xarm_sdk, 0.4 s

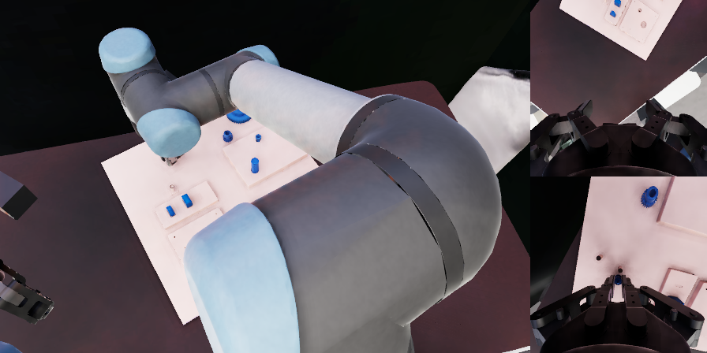R 631 90 36, 0 0 -100, -83 -55 0, 12. L 328 248 289, -3 0 -100, -68 -74 2, 85. Camera 154 2 753, 47 -11 -88, -23 -97 0
right.set_servo_cartesian([630.6, 90.3, 35.6, 179.9, -0.1, -56.3])
right.set_gripper_position(118)
left.set_servo_cartesian([327.6, 248.0, 289.0, 179.1, 1.3, -42.6])
left.set_gripper_position(849)

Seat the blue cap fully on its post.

right.set_servo_cartesian([631.1, 90.3, 54.1, 179.8, -0.1, -56.3])
right.set_gripper_position(0)
left.set_servo_cartesian([327.6, 248.1, 288.9, 179.1, 1.4, -42.6])
